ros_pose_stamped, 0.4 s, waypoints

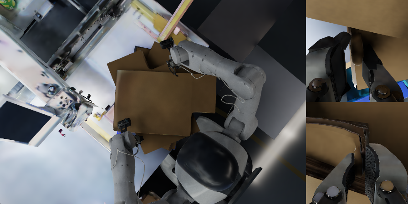R 430 -292 144, 6 9 -99, -47 -88 -11, 9. L 317 141 141, -22 -11 -97, -46 -86 20, 10. Camera 349 -16 1540, 3 -4 -100, -77 -64 0
right_pose: {position: {x: 0.4303, y: -0.2924, z: 0.1442}, orientation: {x: -0.969, y: 0.242, z: -0.016, w: 0.050}}
right_gripper: {position: 0.0089}
left_pose: {position: {x: 0.3170, y: 0.1409, z: 0.1408}, orientation: {x: 0.960, y: -0.250, z: -0.095, w: 0.080}}
left_gripper: {position: 0.0096}

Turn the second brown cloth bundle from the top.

right_pose: {position: {x: 0.5101, y: -0.2639, z: 0.1442}, orientation: {x: -0.998, y: 0.031, z: -0.002, w: 0.051}}
right_gripper: {position: 0.0000}
left_pose: {position: {x: 0.2259, y: 0.0806, z: 0.1416}, orientation: {x: 0.992, y: -0.039, z: -0.071, w: 0.100}}
left_gripper: {position: 0.0000}
